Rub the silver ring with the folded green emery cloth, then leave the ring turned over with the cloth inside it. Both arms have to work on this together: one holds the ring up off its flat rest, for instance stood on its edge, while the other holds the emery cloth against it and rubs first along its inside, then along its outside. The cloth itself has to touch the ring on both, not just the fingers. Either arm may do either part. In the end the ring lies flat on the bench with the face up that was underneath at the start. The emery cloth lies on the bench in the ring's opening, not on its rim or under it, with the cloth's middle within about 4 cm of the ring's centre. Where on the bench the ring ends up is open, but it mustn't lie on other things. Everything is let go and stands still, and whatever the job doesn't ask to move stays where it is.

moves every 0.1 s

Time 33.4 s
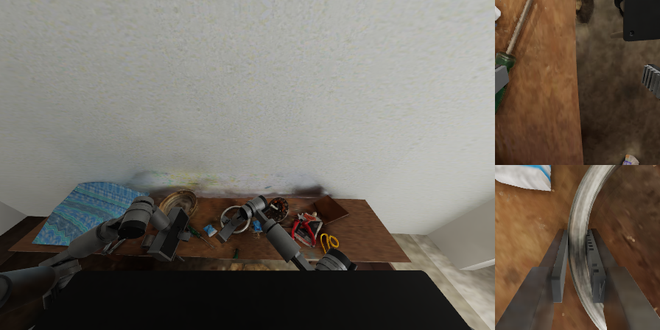C539 R471680338465591523558501581012e552616273 L436663311513599499492500400093e370614282 E500539

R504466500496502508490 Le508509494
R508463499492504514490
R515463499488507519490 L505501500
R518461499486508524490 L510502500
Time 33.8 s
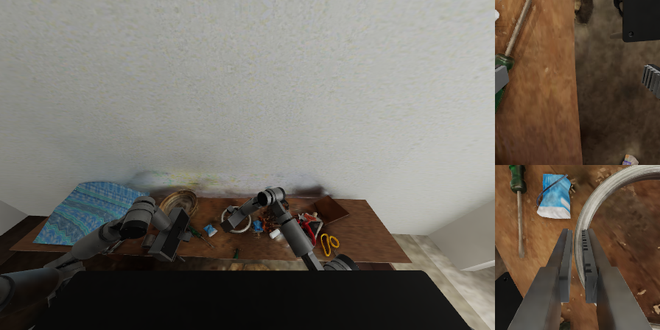C540 R472663336445582515561527575004e554620270 L435664308513599498492499400093e371617280 E500539

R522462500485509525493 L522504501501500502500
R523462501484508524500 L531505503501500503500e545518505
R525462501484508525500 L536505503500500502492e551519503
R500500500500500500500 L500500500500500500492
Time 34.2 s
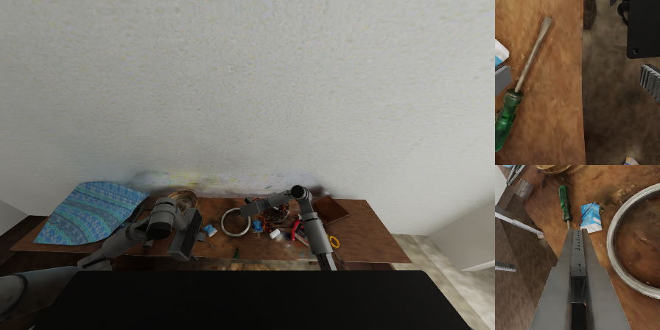C540 R481650336424564508555558560000e561625268 L446666310511599499491500400087e385622282 E500539

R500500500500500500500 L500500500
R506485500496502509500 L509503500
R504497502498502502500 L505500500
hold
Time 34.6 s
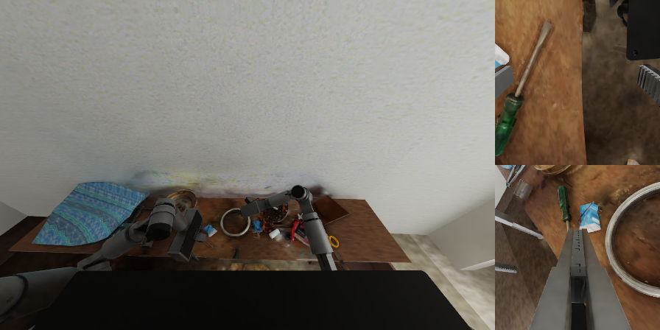C539 R484647339421561508553561559000e564624270 L450665311511599499492500400086e387621284 E500539

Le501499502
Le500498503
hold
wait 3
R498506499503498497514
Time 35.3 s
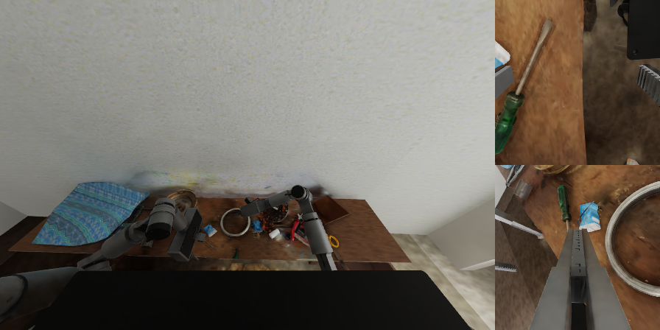C539 R484647339421561508553561559000e564624270 L449665311511599499492500400086e387621284 E500539

R496513498505496493507
R491526496510492486512
R487537495514489480511
R485541495515488478520
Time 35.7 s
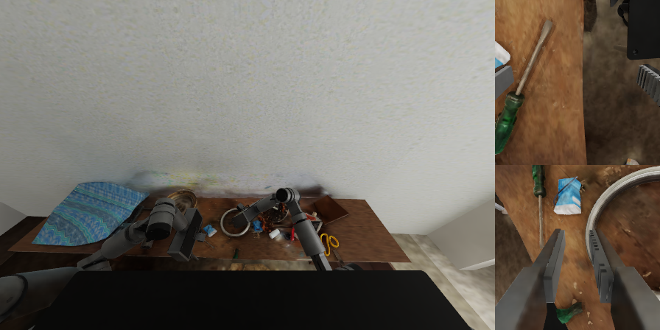C539 R480658337435575509556540572018e562622271 L449665311511599499492500400086e387621284 E500539

R484542495516487477515
R486540496515488479517
R488537496513490482512
R493529497508494489506
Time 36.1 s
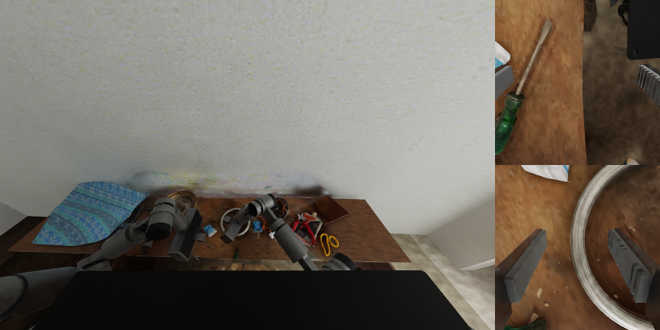C539 R474678334460590518549504587044e555619272 L449665311511599499492500400086e387621284 E500539

R497522499504497495500
R499518500
R499515500
R500510500
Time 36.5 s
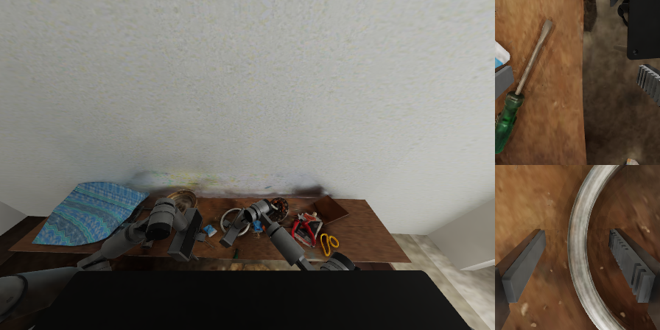C539 R473684335463591520547500588045e554618272 L449665311511599499492500400086e387621284 E500539

R500506500
R500503500500500500460
R500500500500500500460
R500500500500500500466
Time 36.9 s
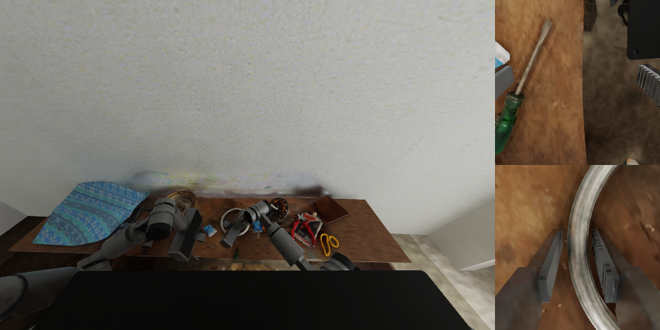C539 R473686335463591520547500588017e554619272 L449665311511599499492500400086e387621284 E500539

R500500500500500500479
R500500500500500500487
R500500500500500501487
R500500500500500500487
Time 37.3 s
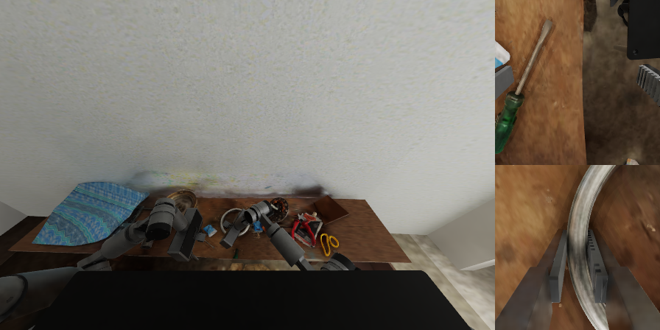C539 R473686335462590520547500588014e554619271 L449665311511599499492500400086e387621284 E500539

hold
hold
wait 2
R500495500
R500490500
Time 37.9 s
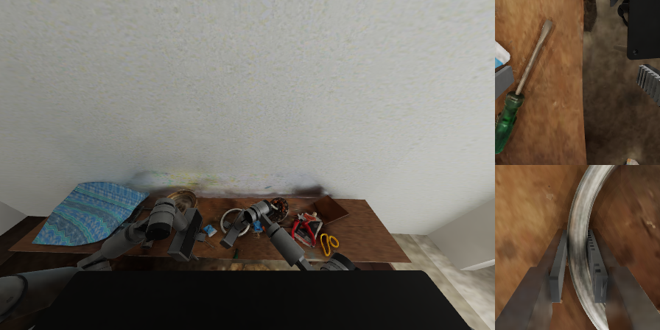C539 R474686334463591520547500588014e554619272 L449665311511599499492500400086e387621284 E500539

R501480500499501501490 Le510507495
R500471501499500502490 Le513509493
R503466500495502508490
R508463500491505514490
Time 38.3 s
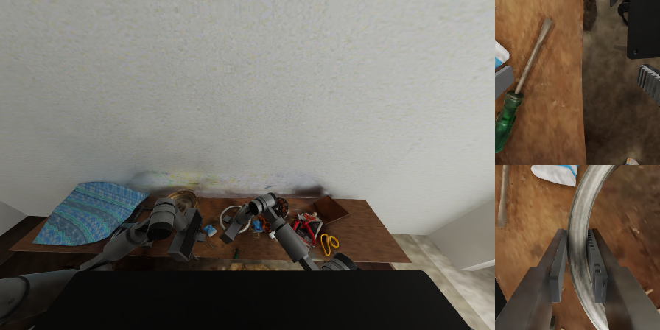C539 R474672333455588515550511586014e556619272 L449665311510599499492500400086e389623282 E500539

R514462501487508519490
R516461501484509523490 Le513508493
R519461502484509524490 Le514508492
R521462503484509524490
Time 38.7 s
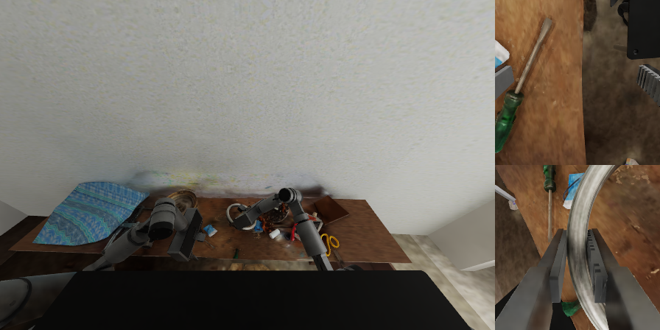C539 R482655334429570504551547572014e564623271 L449665311510599499492500400086e392624281 E500539

R523462503484509524490 L505501500500499501500
R525463504484509524490 L511502501
R526464506484510524490 L524504502500500502500
R528465506484510524490 L534505502500500503500e545505501
